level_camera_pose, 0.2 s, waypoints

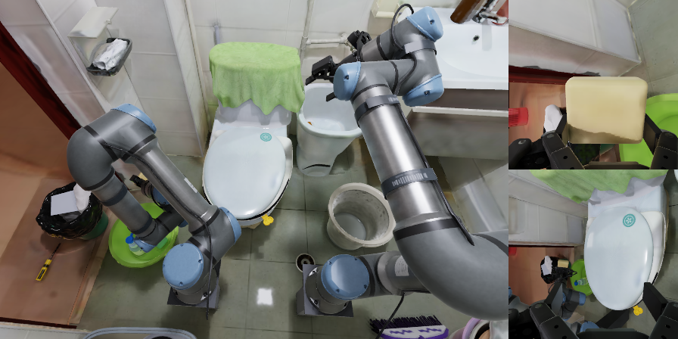R 196 515 639, -58 78 25, 79 61 -5, 87. L -487 1016 600, -61 63 49, 64 75 -17, 77. Camera 1376, 1 83 56, 100 -2 0
R549629410442578525579561495087 L378754400439563549564575483077

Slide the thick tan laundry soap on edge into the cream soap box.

L398710412440502580495600493037
